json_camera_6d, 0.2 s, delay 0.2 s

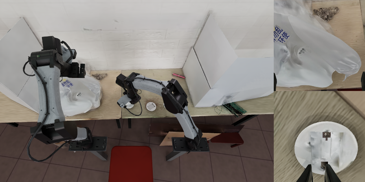R -32 73 947, -2 53 85, -67 -63 38, 17. L -315 -90 714, -2 6 100, 100 1 2, 98. Camera 867, 3 -54 -84
{"right": {"position": [-0.032, 0.073, 0.947], "rotation": [-0.739, 0.561, -0.374, -0.674, -0.633, 0.381], "gripper": 0.017}, "left": {"position": [-0.315, -0.090, 0.714], "rotation": [0.004, -0.998, 0.056, 1.000, 0.006, 0.023], "gripper": 0.098}}

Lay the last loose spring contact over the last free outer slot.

{"right": {"position": [-0.031, 0.064, 0.934], "rotation": [-0.740, 0.554, -0.382, -0.671, -0.652, 0.353], "gripper": 0.016}, "left": {"position": [-0.315, -0.090, 0.714], "rotation": [0.004, -0.998, 0.056, 1.000, 0.005, 0.023], "gripper": 0.098}}
